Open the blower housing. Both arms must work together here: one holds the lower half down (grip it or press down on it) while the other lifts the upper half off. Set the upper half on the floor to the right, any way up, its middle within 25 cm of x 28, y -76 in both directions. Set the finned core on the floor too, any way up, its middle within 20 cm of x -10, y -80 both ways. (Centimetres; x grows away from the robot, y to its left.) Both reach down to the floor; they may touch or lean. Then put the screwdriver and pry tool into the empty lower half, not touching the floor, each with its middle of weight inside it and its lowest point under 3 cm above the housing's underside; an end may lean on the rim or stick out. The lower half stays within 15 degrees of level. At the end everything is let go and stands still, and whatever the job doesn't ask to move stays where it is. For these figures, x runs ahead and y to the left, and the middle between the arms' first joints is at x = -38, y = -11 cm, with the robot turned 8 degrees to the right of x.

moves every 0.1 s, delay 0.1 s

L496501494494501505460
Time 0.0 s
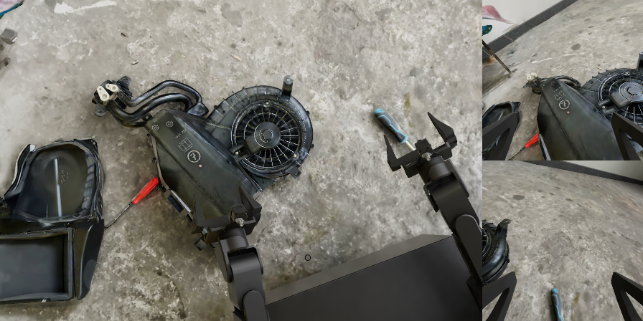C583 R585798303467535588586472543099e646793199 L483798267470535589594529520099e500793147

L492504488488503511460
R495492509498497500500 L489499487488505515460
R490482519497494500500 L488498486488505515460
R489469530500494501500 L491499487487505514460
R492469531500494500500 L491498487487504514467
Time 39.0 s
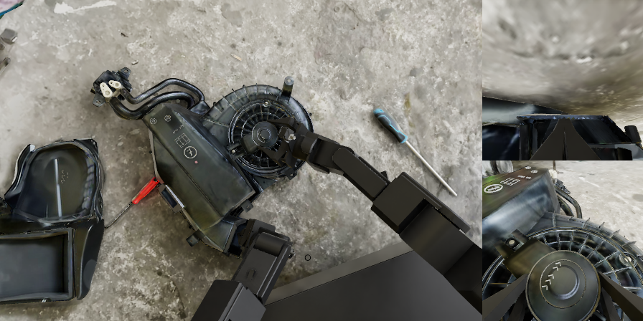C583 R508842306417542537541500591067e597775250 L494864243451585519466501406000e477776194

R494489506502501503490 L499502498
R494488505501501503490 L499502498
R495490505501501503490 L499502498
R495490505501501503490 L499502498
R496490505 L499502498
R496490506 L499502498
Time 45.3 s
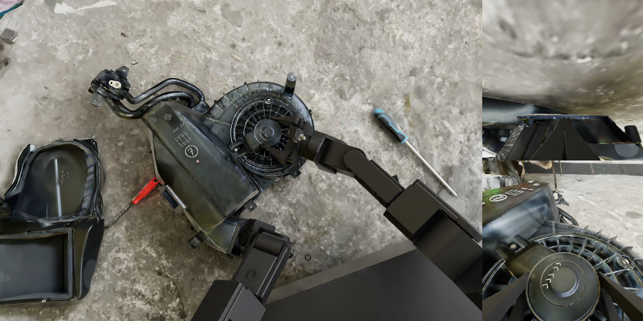C583 R510832305413532538540500591067e606780246 L494864243451585519466501406000e477776194

R499486501 L499502498
R498489501 L499502498
R497494501 L499502498
R498498500 L499502498
L499502498
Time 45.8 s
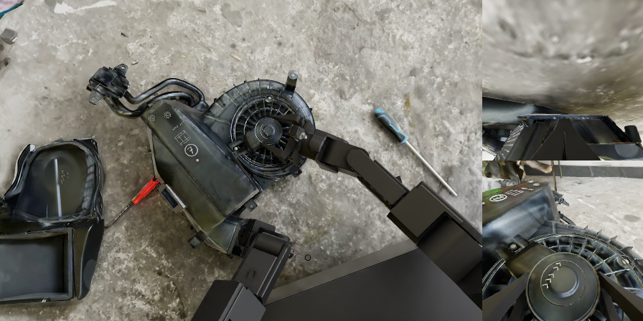C583 R510828306413531538540500591067e608781244 L494864243451585519466501406000e477776194

L499502498
L499502498
L499502498
L499502499
R499495499 L499502498
R499490499 L499502498
R499485500 L499502498
R499482501 L499502498
R500486503 L499502498
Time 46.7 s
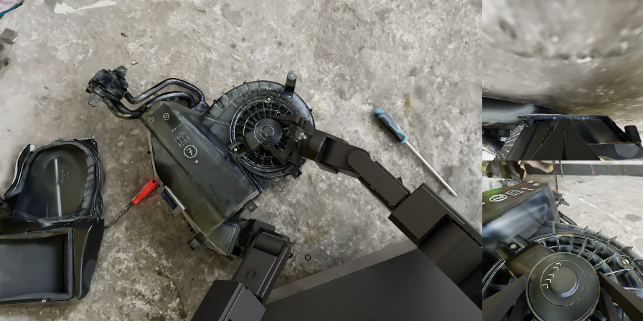C583 R509826305413532538540500592067e608782243 L494864243451585519466501406000e477776194

R502492502 L499502498
R502499501 L499502498
R503501500 L499502498
R503501500 L499502498
R503501500 L499502498
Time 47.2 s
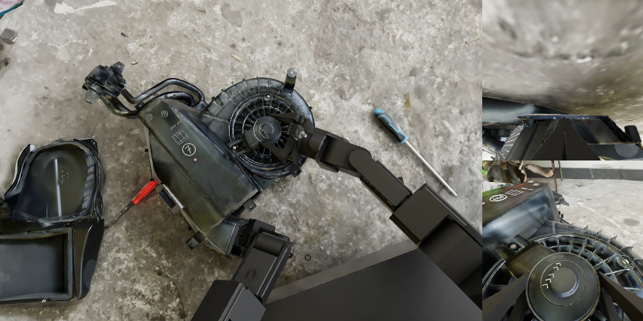C583 R509823305413531538540500592067e609782243 L494864243451585519466501406000e477776194

L499502498
L499502498
R499497501 L499502498
R498497501 L499502498
R499499500 L499502498
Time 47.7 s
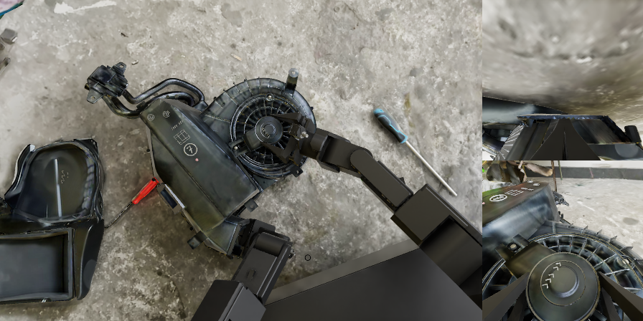C583 R510823305413531538540500591067e610783243 L494864243451585519466501406000e477776194

L499502498
L499502498
R499495500 L499502498
R499490500 L499502498
R499482500 L499502499
R500478500 L499502498
R501473501 L499502498
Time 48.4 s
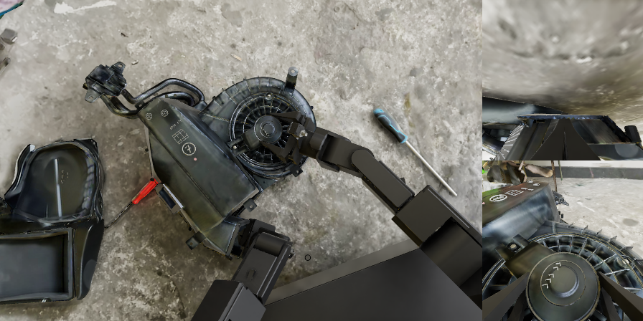C583 R509819305413532538540500592067e610783242 L494864243451585519466501406000e477776194

R502471501 L499502498
R502468501 L499502498
R501467500 L499502498
R502469501 L499502498
R504471502e509498504 L499502498
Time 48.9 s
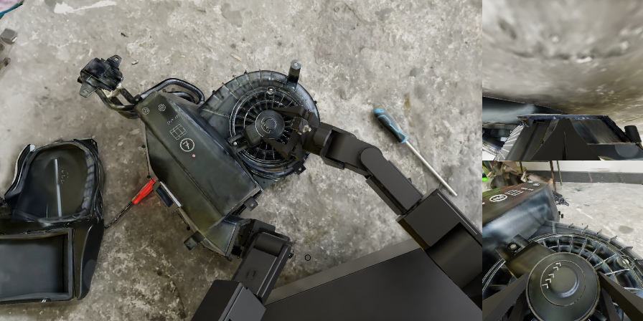C583 R510806305413532538540500591067e613784240 L494864243451585519466501406000e477776194

R510478505502502501490e512499502 L499502498
R516484508503504499490 L499502498
R523493512501508499490 L499502498
R528497513500510500490 L499502498
R533501516500511499490 L499502498
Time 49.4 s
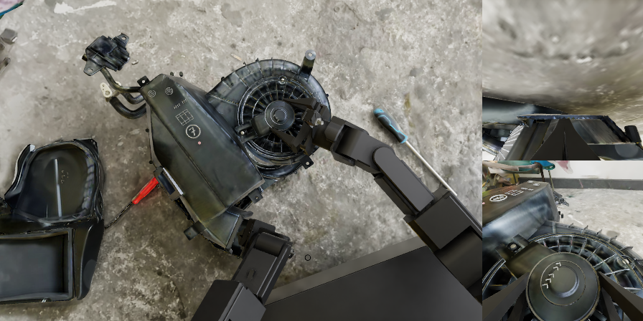C583 R516797309416530545547500588067e617785240 L494864243451585519466501406000e477776194

R536502518501511499490 L499502498
R524501512501507499490 L499502498
R523501512501506499490 L499502498
R526500513501508500490 L499502498
R524500511501507500490 L499502498
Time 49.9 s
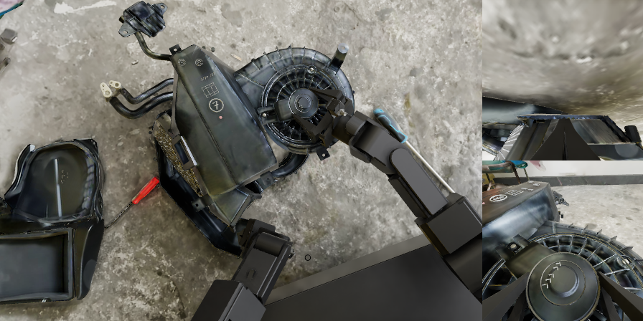C583 R529797316424531557560501580067e622787236 L494864243451585519466501406000e477776194

R530502515501507499490 L499502498
R533502518501508498490 L499502498
R529502515501508499490 L499502499
R531501516501508499490 L502493497
R532501516501508499490 L506484496
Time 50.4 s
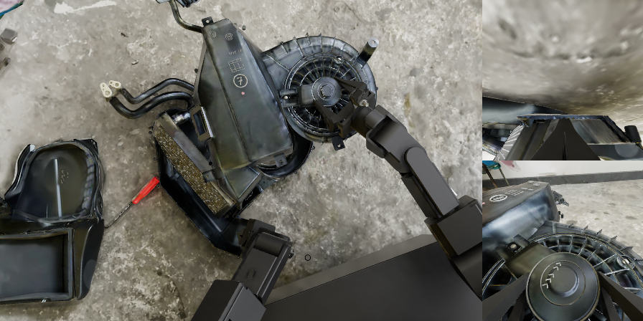C583 R542798323432531567571501571067e626788234 L494864242450584519465500406000e477776193

R529500514502507499490 L512483498
R532500516502507499490 L514481499502500497500
R536501518501508498490 L511479496
R532501516501508498490 L509482497
R534502516501508498490 L508482500503499497500
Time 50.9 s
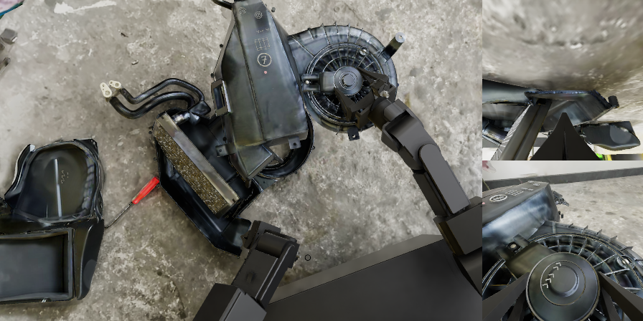C583 R554798330441531575579502561067e630788232 L497856241449584518466499406000e476776190

R536504515501508498490 L506481500504497497500
R532504512501507498490 L504485500504497497500
R536507512501508498490 L502487502507493496500
R540508514501509498490 L499486503510490495500
R535508512500508498490 L499488501508492495500
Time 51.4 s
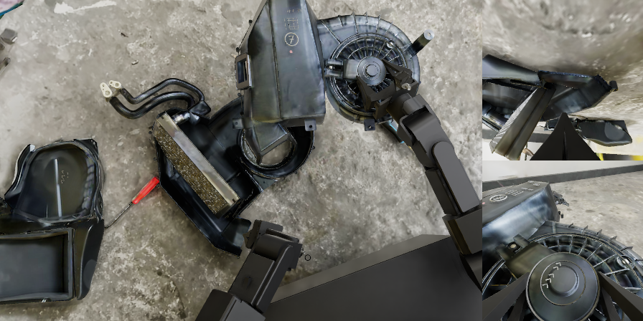C583 R568799335451530582586502551067e634788231 L498849243450584521474508404000e474777186

R538510512500508497490 L497488502508492496500
R541512511500509497490 L497487506510490496500
R536512509500508497490 L498489504508492496500
R540513509500508497490 L497489503508491496500
R543513509500509497490 L495487504510489495500
